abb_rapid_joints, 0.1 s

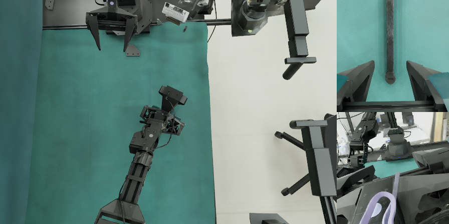R joints 1 -54 69 -2 -15 -8, 1 -179 298, 1 100 0, 99 -1 17, 65. L joints -17 22 8 -5 40 15, -151 -7 64, -16 -31 -94, -88 47 0, 41. Camera -158 181 984, 0 -22 -98, -100 3 -1
T_ROB_R: MoveAbsJ [0.9,-54.0,69.2,-1.8,-15.4,-7.9], vmax, fine, tool0;
T_ROB_R: g_MoveTo 65.4;
T_ROB_L: MoveAbsJ [-16.7,21.9,7.5,-5.0,40.1,14.7], vmax, fine, tool0;
T_ROB_L: g_MoveTo 40.7;

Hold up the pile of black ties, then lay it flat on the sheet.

T_ROB_L: MoveAbsJ [-16.1,25.9,8.6,-5.6,36.5,15.9], vmax, fine, tool0;
T_ROB_L: g_MoveTo 39.7;
